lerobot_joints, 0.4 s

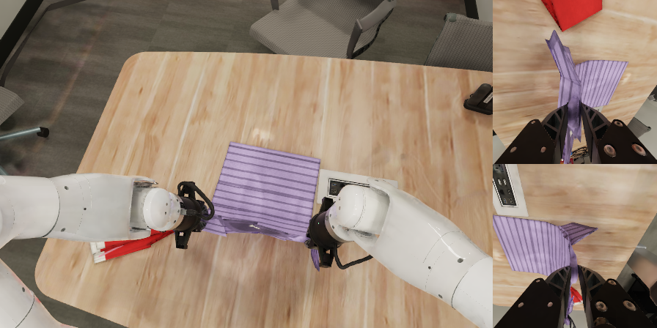R joints 54 -48 -64 -115 -116 -20 -45, 354 -136 225, 1 28 -96, -100 -8 -4, 12. L joints -62 -68 79 -130 91 -5 6, 362 107 202, 32 -30 -90, 95 12 30, 15. Camera 90 -53 1054, 45 10 -89, 21 -98 0
{"right_j1.pos": 53.5, "right_j2.pos": -48.0, "right_j3.pos": -64.2, "right_j4.pos": -115.0, "right_j5.pos": -116.4, "right_j6.pos": -19.8, "right_j7.pos": -44.7, "right_grip.pos": 14, "left_j1.pos": -62.1, "left_j2.pos": -68.3, "left_j3.pos": 78.9, "left_j4.pos": -129.8, "left_j5.pos": 91.3, "left_j6.pos": -5.2, "left_j7.pos": 5.8, "left_grip.pos": 18}

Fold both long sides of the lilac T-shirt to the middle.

{"right_j1.pos": 53.0, "right_j2.pos": -46.8, "right_j3.pos": -65.7, "right_j4.pos": -119.0, "right_j5.pos": -117.9, "right_j6.pos": -20.2, "right_j7.pos": -41.4, "right_grip.pos": 0, "left_j1.pos": -59.4, "left_j2.pos": -68.5, "left_j3.pos": 79.0, "left_j4.pos": -130.0, "left_j5.pos": 90.9, "left_j6.pos": -5.0, "left_j7.pos": 6.2, "left_grip.pos": 0}
